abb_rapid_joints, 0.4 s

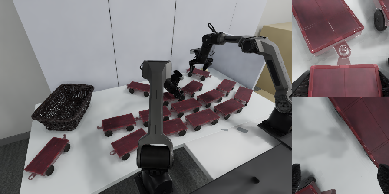R joints 4 133 -117 -4 65 13, 521 -282 92, 21 -2 -98, -14 -99 -1, 93. L joints -28 139 -99 -57 48 106, 395 -60 37, -4 -70 -71, -100 7 -1, 75. Camera -229 435 569, 74 -33 -58, -41 -91 0
T_ROB_R: MoveAbsJ [4.0,132.9,-116.6,-3.7,65.1,12.6], vmax, fine, tool0;
T_ROB_R: g_MoveTo 92.9;
T_ROB_L: MoveAbsJ [-28.1,139.1,-99.0,-57.0,48.3,106.4], vmax, fine, tool0;
T_ROB_L: g_MoveTo 74.8;

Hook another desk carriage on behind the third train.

T_ROB_R: MoveAbsJ [-1.6,136.0,-122.1,3.8,61.8,-15.9], vmax, fine, tool0;
T_ROB_R: g_MoveTo 93.4;
T_ROB_L: g_MoveTo 62.3;
